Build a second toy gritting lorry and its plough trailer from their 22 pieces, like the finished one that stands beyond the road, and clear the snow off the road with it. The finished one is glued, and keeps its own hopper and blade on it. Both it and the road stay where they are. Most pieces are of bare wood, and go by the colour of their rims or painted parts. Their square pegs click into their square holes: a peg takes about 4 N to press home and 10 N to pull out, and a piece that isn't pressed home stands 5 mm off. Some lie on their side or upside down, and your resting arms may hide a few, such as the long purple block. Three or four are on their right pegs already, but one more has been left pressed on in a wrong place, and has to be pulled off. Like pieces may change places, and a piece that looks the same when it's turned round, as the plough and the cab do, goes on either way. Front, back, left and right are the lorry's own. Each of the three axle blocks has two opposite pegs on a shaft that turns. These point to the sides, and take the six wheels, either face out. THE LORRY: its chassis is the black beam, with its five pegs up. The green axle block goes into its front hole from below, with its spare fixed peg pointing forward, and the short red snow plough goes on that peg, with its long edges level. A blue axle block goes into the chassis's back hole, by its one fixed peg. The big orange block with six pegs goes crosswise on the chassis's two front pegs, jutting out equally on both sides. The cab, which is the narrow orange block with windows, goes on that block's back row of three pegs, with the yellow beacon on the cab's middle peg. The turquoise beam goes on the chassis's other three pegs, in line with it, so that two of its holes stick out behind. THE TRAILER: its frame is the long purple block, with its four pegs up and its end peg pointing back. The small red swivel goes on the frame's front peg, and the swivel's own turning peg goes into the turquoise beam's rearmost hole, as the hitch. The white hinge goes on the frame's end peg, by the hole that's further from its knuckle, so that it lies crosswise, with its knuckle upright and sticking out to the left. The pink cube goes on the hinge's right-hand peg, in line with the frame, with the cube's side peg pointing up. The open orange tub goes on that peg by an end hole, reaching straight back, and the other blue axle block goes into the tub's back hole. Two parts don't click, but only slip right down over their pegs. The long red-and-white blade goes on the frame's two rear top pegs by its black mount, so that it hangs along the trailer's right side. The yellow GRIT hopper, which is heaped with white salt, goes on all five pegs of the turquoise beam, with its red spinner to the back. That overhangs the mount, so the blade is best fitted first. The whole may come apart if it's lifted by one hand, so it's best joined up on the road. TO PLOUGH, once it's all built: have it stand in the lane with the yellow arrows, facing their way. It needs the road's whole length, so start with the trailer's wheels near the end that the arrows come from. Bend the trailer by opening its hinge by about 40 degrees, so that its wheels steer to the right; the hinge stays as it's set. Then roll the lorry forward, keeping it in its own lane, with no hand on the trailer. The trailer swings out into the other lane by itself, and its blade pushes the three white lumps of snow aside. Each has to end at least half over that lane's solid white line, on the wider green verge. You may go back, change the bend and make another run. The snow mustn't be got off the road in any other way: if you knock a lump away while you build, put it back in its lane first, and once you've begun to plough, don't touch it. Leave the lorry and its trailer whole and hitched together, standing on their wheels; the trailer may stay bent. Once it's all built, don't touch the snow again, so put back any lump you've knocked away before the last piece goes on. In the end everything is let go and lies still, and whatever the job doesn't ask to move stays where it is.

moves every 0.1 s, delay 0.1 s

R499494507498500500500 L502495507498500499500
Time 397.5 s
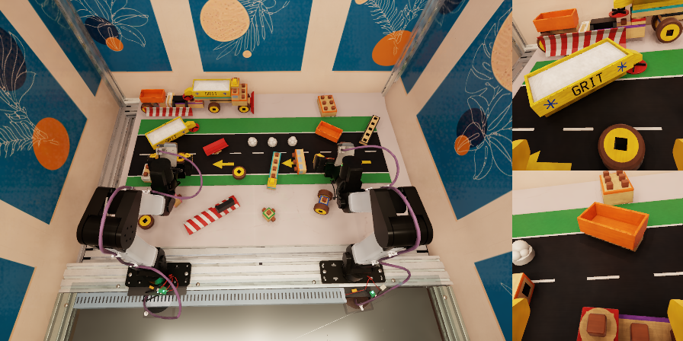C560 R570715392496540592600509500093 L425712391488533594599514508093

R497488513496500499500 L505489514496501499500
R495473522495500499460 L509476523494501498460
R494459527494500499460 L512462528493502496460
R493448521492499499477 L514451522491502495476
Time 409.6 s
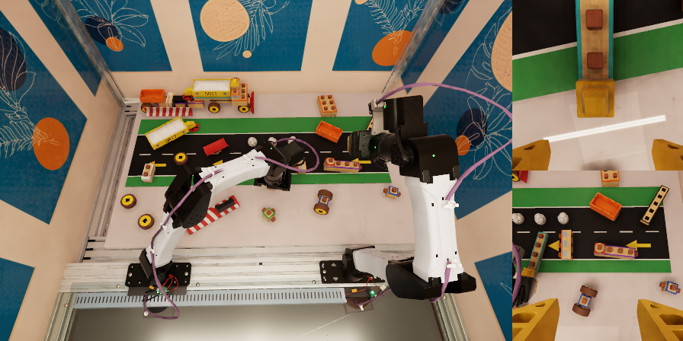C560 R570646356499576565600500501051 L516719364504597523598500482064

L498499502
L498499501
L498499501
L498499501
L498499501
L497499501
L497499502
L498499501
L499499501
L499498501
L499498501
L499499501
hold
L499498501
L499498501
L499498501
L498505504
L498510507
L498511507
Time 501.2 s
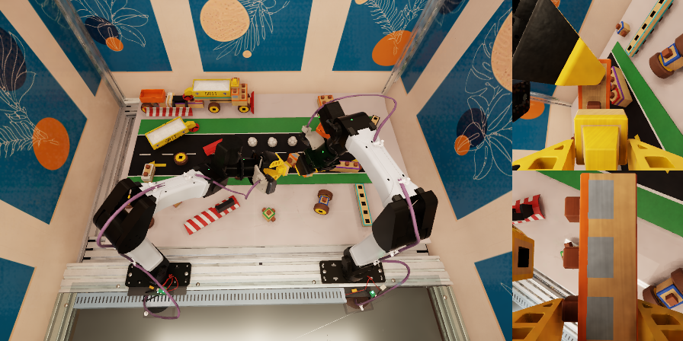C560 R538688359460591501585537538042 L521686361594529516482586452030

L505497506502498501490
L505497505502498501490
L505496505502498501490
L505496505503498501490
L505496505503498501490
L505496505503498500490
L505496505
L505496505
L505496505
L505496505
L505495504
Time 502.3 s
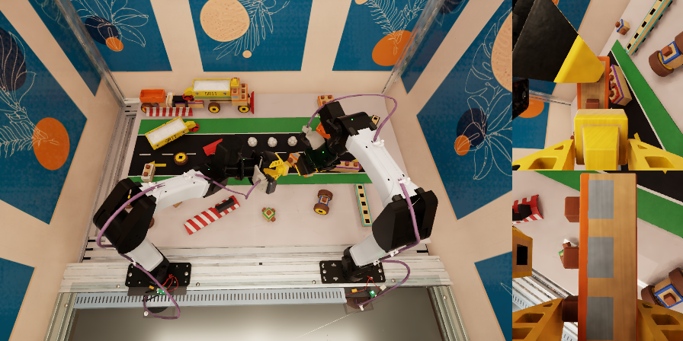C560 R538688359460592501585536538042 L522686361594529518482586453031

L504497503
L503500502
L502502502
L502502501
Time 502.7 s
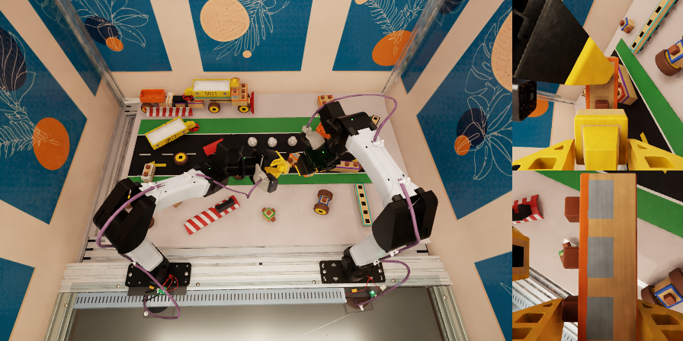C560 R538688359460592501585536538042 L522685362594529519483587454030

L502502501
L502502501
L502502501
L502502501
L504504501501501498490
L506506501501501496490
L508506502501501496490
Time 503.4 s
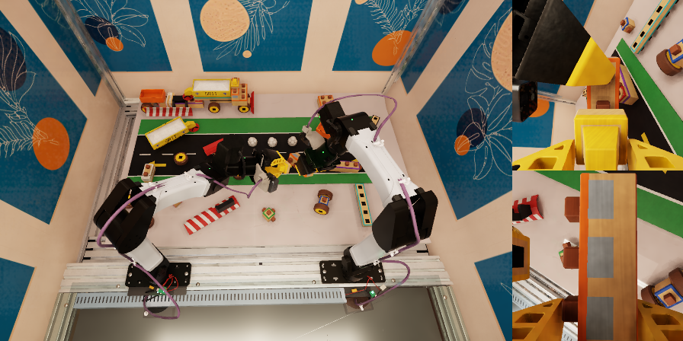C560 R538688359460592501585536538042 L523685363594528519483588455031

L508505501501501497490
L507505501
L507504502
L508503504
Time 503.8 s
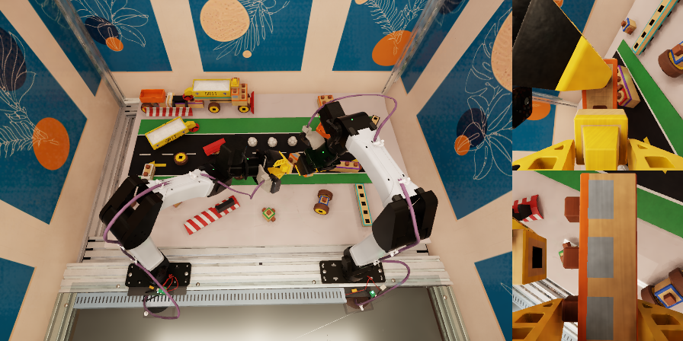C560 R538688359460592501585536538042 L525687363595527518484588456030

L508501504
L506498504
L503497503
L502497502
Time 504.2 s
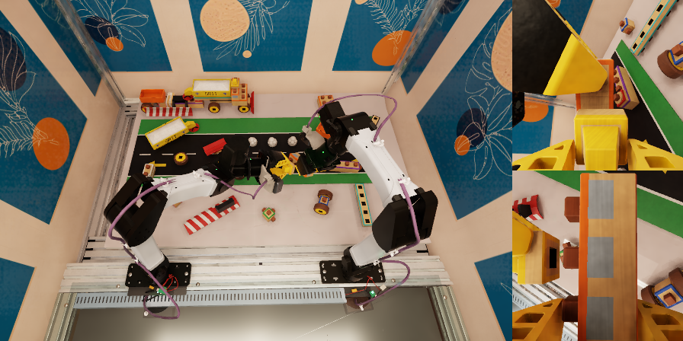C560 R538688359460592501585536538042 L527688363595527518483588456030

L502498502
L502498502
L502498502
L501498502
L502498502
L501499502
hold
